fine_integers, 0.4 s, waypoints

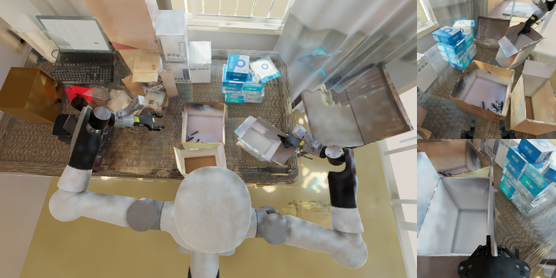R 399 -340 251, 51 60 -61, 83 -52 18, 3. L 404 259 324, 28 -71 -65, -93 -37 0, 49. Camera 80 10 1119, 30 2 -95, 7 -100 0
39942,-34025,25078,-22135,-13597,-12122,286,40357,25930,32363,20592,-13953,9532,4901

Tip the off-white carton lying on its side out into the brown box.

39165,-34845,20588,-22345,-11265,-10036,0,40351,25919,32350,20583,-13945,9526,4884
